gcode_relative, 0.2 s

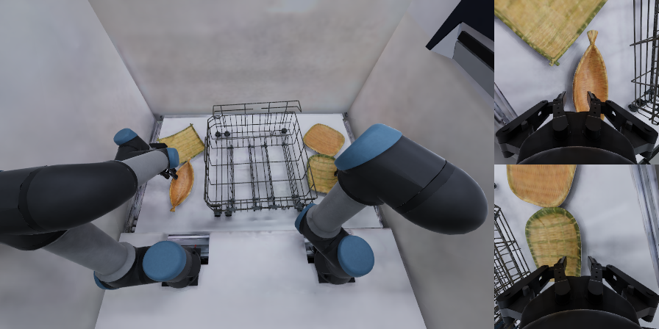R 374 -421 62, 12 32 -94, -33 -88 -34, 45. L 391 403 63, -9 -33 -94, -25 -91 34, 45. Camera -93 39 934, 53 -1 -85, -2 -100 -1

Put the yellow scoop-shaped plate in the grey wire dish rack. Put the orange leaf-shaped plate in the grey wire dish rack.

T1 G91 G1 X1.2 Y3.5 Z-9.8 A0.0 B0.0 C0.0 S45.0
T2 G91 G1 X-1.3 Y-4.2 Z-10.7 A0.0 B0.0 C0.0 S45.0
